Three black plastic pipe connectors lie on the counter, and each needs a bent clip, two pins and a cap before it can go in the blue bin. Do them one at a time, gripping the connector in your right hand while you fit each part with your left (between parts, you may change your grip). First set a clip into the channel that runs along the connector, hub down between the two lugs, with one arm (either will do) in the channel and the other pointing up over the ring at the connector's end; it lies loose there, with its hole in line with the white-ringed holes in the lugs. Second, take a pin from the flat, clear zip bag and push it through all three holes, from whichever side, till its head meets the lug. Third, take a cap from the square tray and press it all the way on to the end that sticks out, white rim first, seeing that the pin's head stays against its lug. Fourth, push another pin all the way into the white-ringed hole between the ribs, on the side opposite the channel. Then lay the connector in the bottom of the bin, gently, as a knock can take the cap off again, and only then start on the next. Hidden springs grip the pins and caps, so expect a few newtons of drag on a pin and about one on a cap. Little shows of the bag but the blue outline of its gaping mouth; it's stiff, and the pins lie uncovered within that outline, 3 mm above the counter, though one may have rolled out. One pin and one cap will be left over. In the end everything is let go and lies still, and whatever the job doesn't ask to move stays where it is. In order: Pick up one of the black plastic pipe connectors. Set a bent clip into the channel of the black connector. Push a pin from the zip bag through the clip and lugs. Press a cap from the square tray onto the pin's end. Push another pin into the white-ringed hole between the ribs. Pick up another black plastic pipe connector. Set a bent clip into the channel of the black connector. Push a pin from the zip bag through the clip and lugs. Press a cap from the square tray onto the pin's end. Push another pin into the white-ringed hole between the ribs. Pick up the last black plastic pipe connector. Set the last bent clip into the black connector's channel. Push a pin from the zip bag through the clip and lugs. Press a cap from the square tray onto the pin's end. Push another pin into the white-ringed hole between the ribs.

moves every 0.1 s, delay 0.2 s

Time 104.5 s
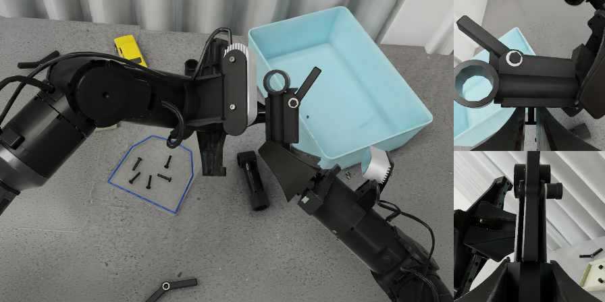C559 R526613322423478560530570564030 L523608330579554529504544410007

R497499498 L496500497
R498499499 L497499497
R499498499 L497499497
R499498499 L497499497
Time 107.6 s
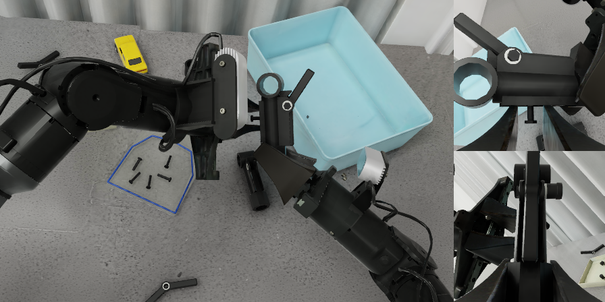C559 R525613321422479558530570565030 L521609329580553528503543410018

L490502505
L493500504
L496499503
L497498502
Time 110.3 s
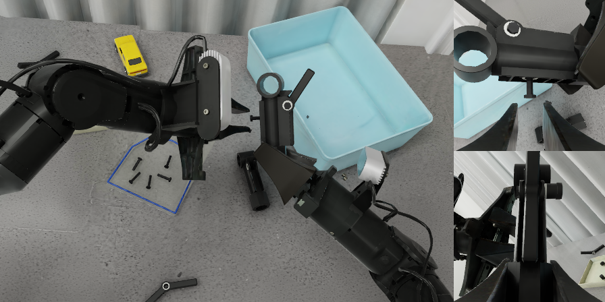C559 R525613321422479558530570565030 L518611330580553528504542409018

hold
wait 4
L500500500500499501483
L500501500500499501483
L500501499500500501495
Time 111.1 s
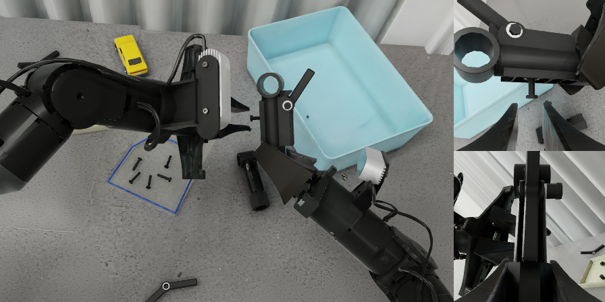C559 R525613321422479558530570565030 L518611330580553529504543410012

L500502499
L501502499
L500502499
L501502499
L502501499
L503501498
L504502498
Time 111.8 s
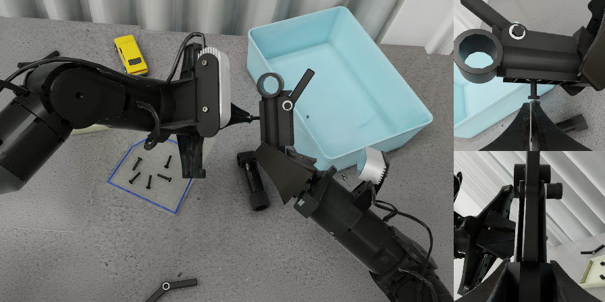C559 R525613321422479558530570565030 L518610330580552529505543410000

L504503498
L504504498
L503505499
L503507499
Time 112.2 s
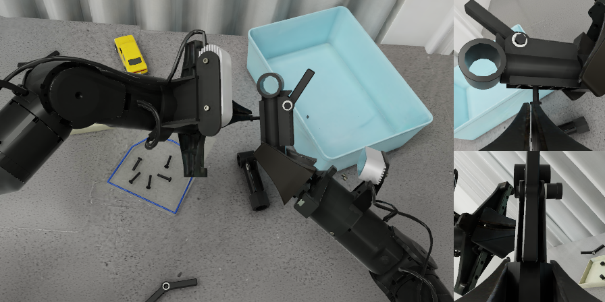C559 R525613321422479558530570565030 L518608330580552530505543410000

L503507500
L503508500
L503508500
L503508500
L503508500
L503509499
L503509499
L502510500
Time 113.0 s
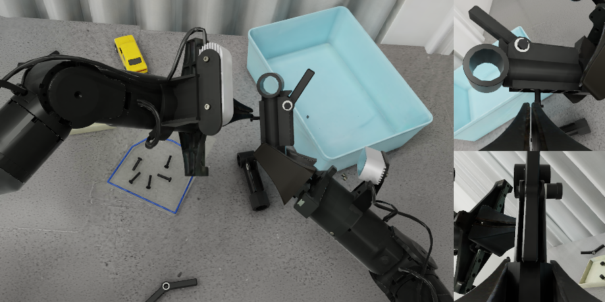C559 R525613321422479558530570565030 L518608330580551530506544410000

L502510500
L502509500
L502510500
L502510500
L502510500
L502509500
L502509500
L502509500
L502509500
L502509500
L502509500
L502509500
L503509500
L502508500
L502507500
L501505500
L501505500
L501506500
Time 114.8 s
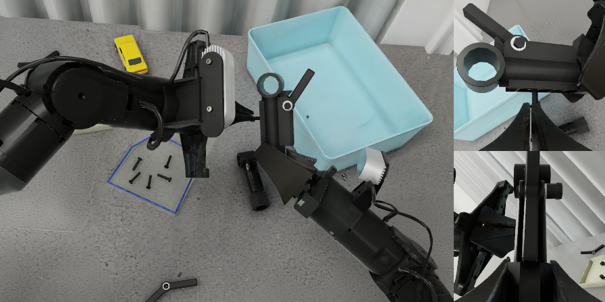C559 R525613321422479559530570565030 L518609330580552530505544410000

L501506500
L501506500
L501506500
L501506500
L501505500
L501504500
L501504500
L501504500
L501504500
L501503500
L501503500
L501503500
L501503500
L501502500
L501502500
L501502500
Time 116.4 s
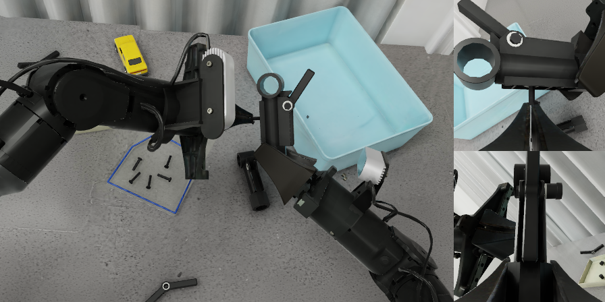C559 R525613321422479559530570565030 L518610329580553529504543410000

L501502501
L501502501
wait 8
L502499500
L503498500
L505497500
L507495499
L508493499
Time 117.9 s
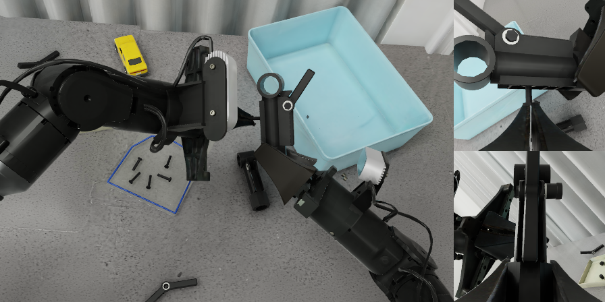C559 R525613321422479559530570565030 L519611330579554529504543410000

L509493498
L510492497
R498501499 L510492496
R497501498 L511491495
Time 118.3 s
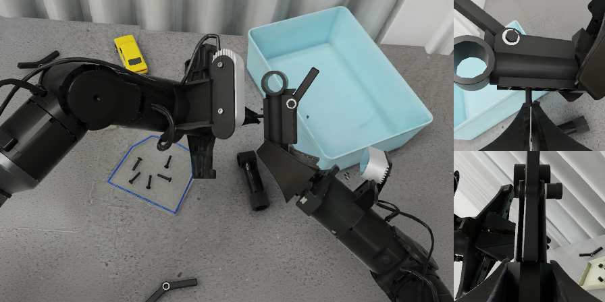C559 R526613322423479560531570564030 L521611330578554530504543410000

R497502498 L512490494
R496502497 L514489493499501497500
R495502496 L515489492499501496500
R494502496500497498490 L515488491499501496500
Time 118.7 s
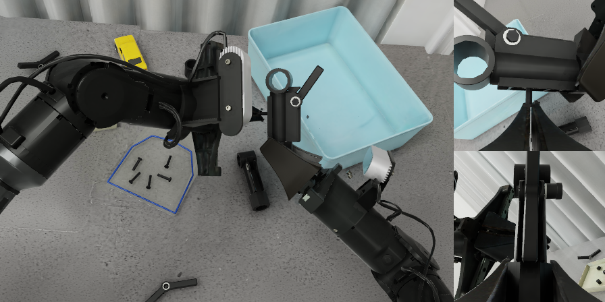C559 R527612322424478561531571564030 L522610331577556530504544410000

R493503495500497498490 L516487491499502496500
R492503495500496498490 L500500500500500500500
R491503494501496498490 L500500500
R491503493501495498490
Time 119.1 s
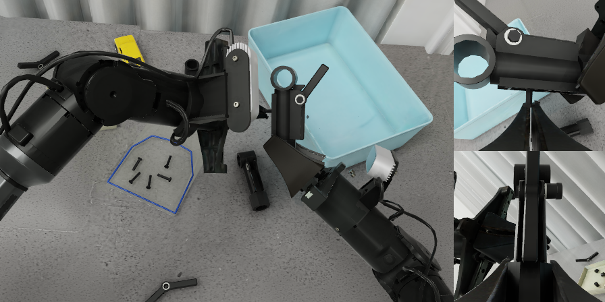C559 R528612323425478563532571563030 L523610332577556531505543410000

R494503496500497498490 L501494498
R496503497 L501493498
R496503498 L501492498
R497503499 L501492498
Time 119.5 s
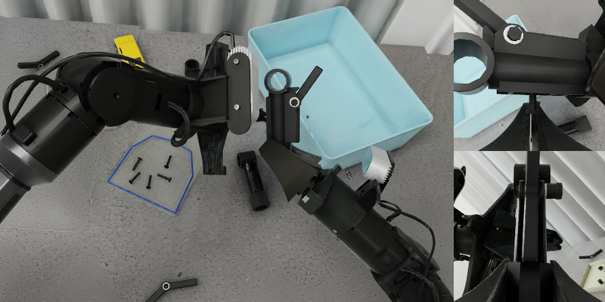C559 R526612322423478560531570564030 L523612332576558530504542410000

R497503499 L501492498
R497503499 L501492498
R497503499 L492492496501500496500
R497503499 L483492495501501494500
R498503500 L478491494501501494500
R500502501 L476488494502501494500
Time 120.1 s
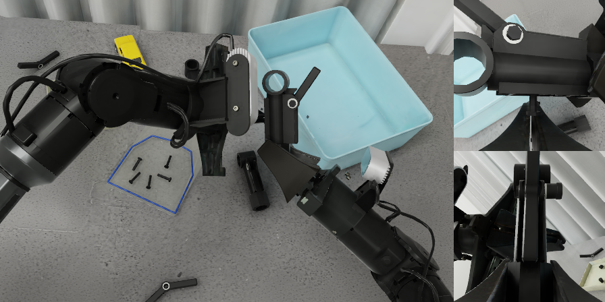C559 R525612321422479559530570565030 L522613332577557529504542409000

R502501503 L482489496502500495500
R503500503 L489491498501500496500
R503500503 L496492499
R503500503 L500492499
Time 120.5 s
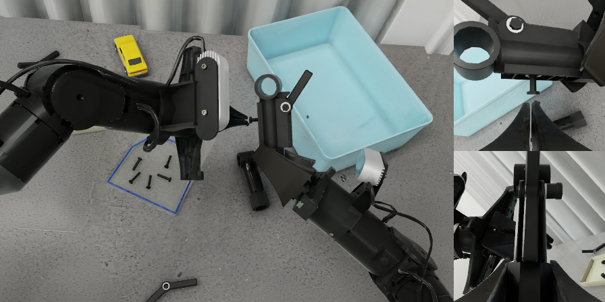C559 R524613320421480558530569565030 L517612330580553529504543410000

R503500503 L502492498
R503500503 L504491498
R503500503 L505492498
R503500503 L504494499
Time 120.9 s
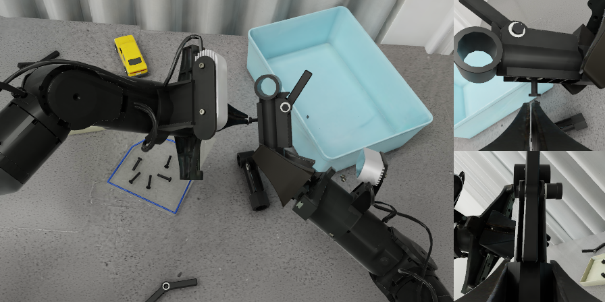C559 R524613320421480558530570565030 L517610330580552529505543410000

R502500502 L502498501
R502500502
R501500502
R501500502
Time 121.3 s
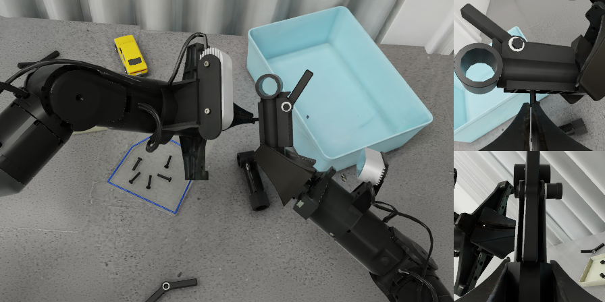C559 R524613320421480558530570565030 L518609329581551529505543410000

R501500502
R501499501
hold
hold
hold
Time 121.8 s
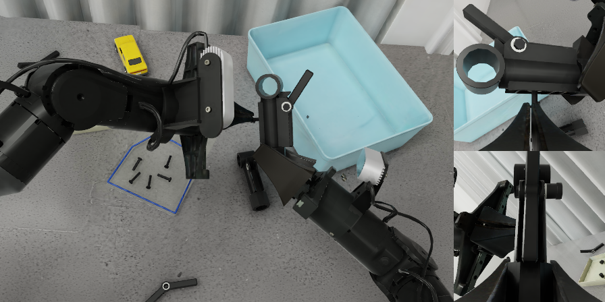C559 R524613321421480558530570565030 L519609329581551529505543410000

hold
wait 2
L499502500
L499505501500500502500
L498507501
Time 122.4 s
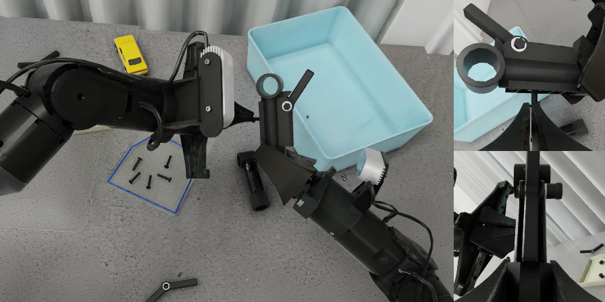C559 R525613321422480559531570565030 L519609329581551529506543410000

L499506501
L499505500
L499504500
L499504501
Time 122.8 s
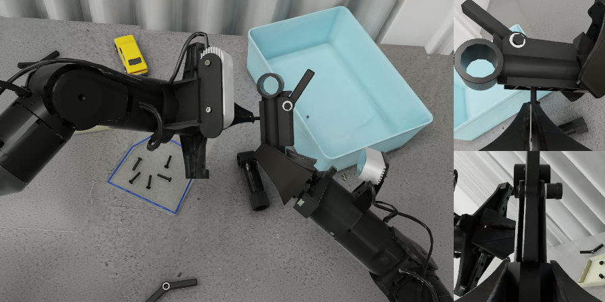C559 R525613321422480559531570565030 L518609330580552529505543410000

L499504500
L499504500
L499504500
L499504500
L499504500
L499503500
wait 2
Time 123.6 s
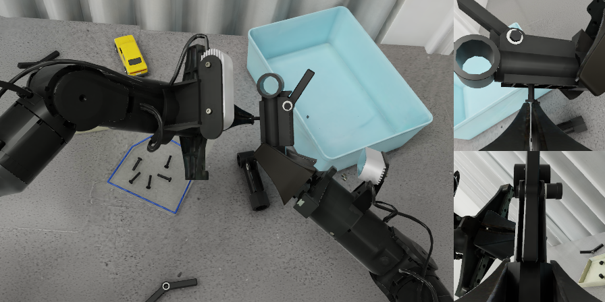C559 R525613321422480559531570565030 L518610330580553529505542410000

hold
hold
hold
hold
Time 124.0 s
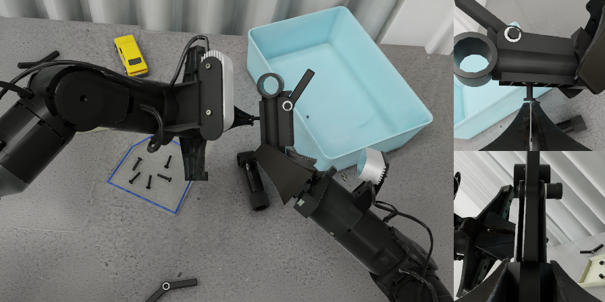C559 R525613321422480559531570565030 L518611330580553529504542410000

hold
L501497501
L503496500
L505495500
L508495499
L510497498
L511497497
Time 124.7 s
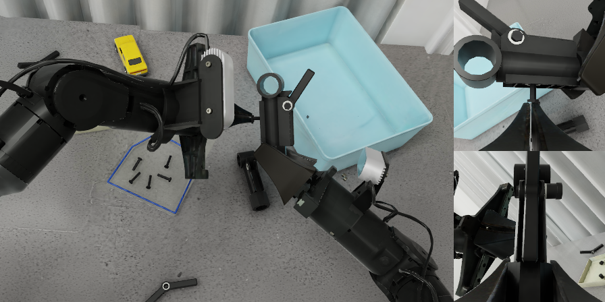C559 R525613321422480559531570565030 L518610330580552530505544410000

L512497497
L513496496
R498501499 L514496495
R498501498 L514496494
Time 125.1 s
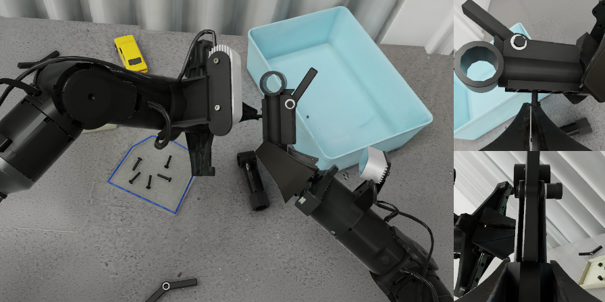C559 R525613321423479560531570564030 L520609331579553531506544410000

R498501498 L514495494
R498501498 L514495494
R498501498 L513494495
R498501498 L514493494
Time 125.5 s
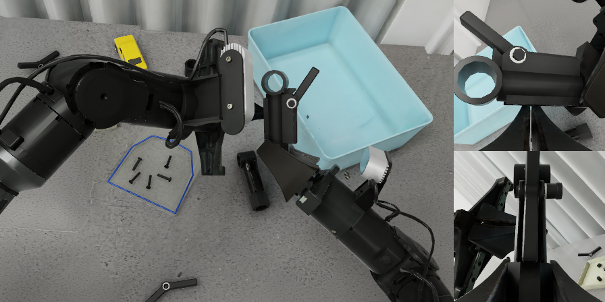C559 R526613322423479561531570564030 L523608331579553531505544410000

R497501498 L515493494
R496502497 L517492493499502498500
R495502496 L517492492499502497500
R495502496501497499490 L516492491499502497500
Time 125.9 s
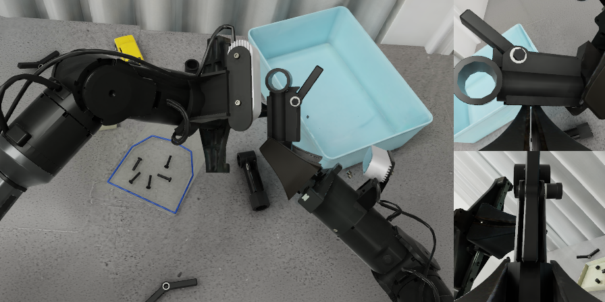C559 R527612322424479562532571563030 L524608331578555531505543410000

R494503495501497499490 L515492491499502496500
R493503494501496498490 L514493490500502496500
R493503494501496498490 L514493490500502496500
R493503494501496498490 L514493490500502496500
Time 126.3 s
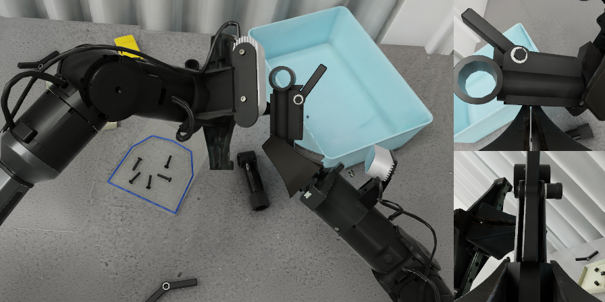C559 R527612323425478563532571563030 L525608332577556531505543410000

R493503494501496498490 L514493490500502496500
R493503494501496498490 L514493490500502496500
R492503494501496498490 L514493490500502496500
R492503494501496498490 L514493490500502496500
R493503494501496498490 L505495491499503497527
R492503494501496498490 L497497493499503497527
R493503494501496498490 L483500494500503497519
R495502496 L472503493499503497500
R504496513502505498490 L459504506500499498500
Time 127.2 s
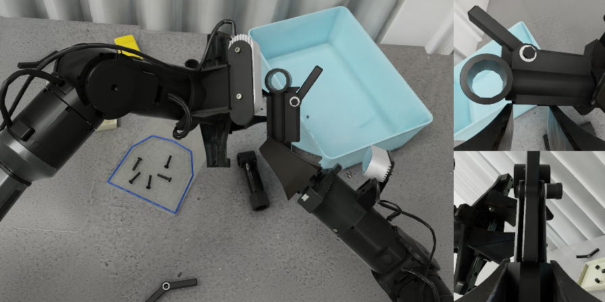C559 R526613322423479561532570564030 L523609332577555530505542409026

R513491530504512496490 L452504518500495499500
R523486552505521492490 L452509535498489501500
R532486567505527490490 L455514545496486503500
R540486575503531488490 L456518551494484503500
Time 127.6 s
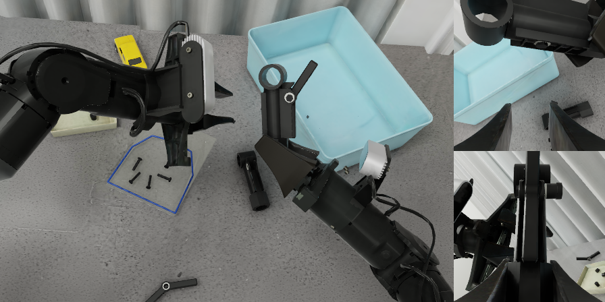C559 R525610324424479561536565567030 L510611336577555532508542409027

R545487576502532487490 L457523554492483504500
R549488573500532486490 L454526554491482504500
R551489570499532484490 L451526553492482504500
R553492567497532483490 L448525550492482504500
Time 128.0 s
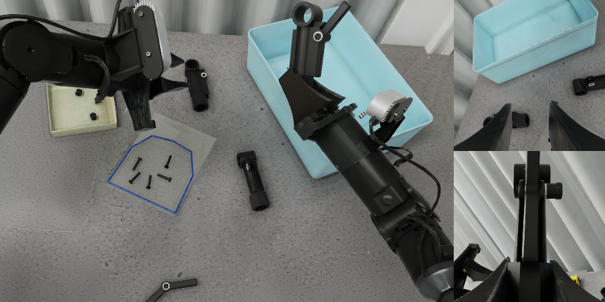C559 R536605348443485581563555555030 L495617353568559543524538411027

R555494565494531482490 L446524547492482504500
R557499562490529480490 L443524543492481503500
R558503559486528479490 L441524540493481503500
R554510552481523477490 L438524537493482503500
